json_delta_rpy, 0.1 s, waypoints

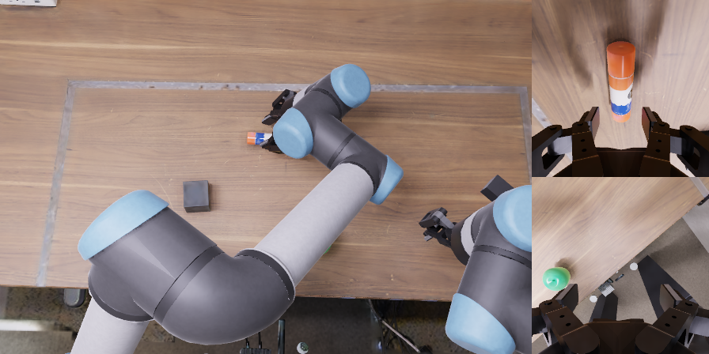R 329 -245 312, 3 1 -100, -67 -74 -2, 85. L 632 49 55, 2 50 -87, -100 5 0, 45. Camera 158 49 1246, 30 0 -95, 2 -100 0

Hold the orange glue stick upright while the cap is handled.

{"right": {"position": {"x": -0.1, "y": 0.0, "z": -0.1}}, "left": {"position": {"x": -0.2, "y": 5.5, "z": -8.4}, "rotation": {"roll": 0.0, "pitch": 0.1, "yaw": -0.2}}}
